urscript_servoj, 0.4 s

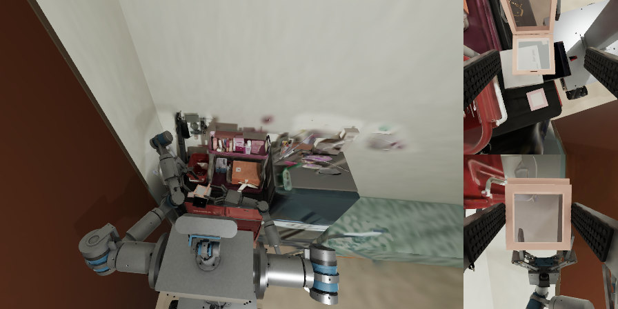R joints 115 -89 -109 -69 88 58 98, 453 107 133, 26 95 -14, -96 27 0, 69. L joints 16 114 43 64 -151 132 117, 462 189 176, -15 -49 -86, -96 28 0, 87. Camera -123 -63 1204, 64 3 -77, 8 -100 3
servoj([2.0107, -1.5523, -1.9097, -1.2016, 1.5367, 1.0115, 1.7078]) # right
rq_move(67) # right
servoj([0.2815, 1.9893, 0.7472, 1.1176, -2.6390, 2.3076, 2.0409]) # left
rq_move(19) # left

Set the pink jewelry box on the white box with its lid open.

servoj([2.1104, -1.5430, -1.9923, -0.9960, 1.6231, 0.9565, 1.6024]) # right
rq_move(96) # right
servoj([0.2775, 1.9974, 0.7482, 1.1094, -2.6418, 2.2968, 2.0337]) # left
rq_move(13) # left
